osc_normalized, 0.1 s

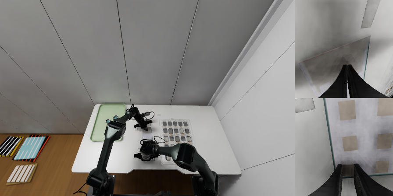R 159 52 14, 0 1 -100, 0 -100 -1, 15. L 389 47 17, -25 -47 -85, 6 -88 47, 0. Camera -78 52 977, 65 0 -76, 1 -100 1

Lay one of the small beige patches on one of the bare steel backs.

[0.011, -0.042, 0.064, -0.004, 0.000, 0.002, 0.78, 0.000, 0.000, 0.000, 0.000, 0.000, 0.000, 1.00]
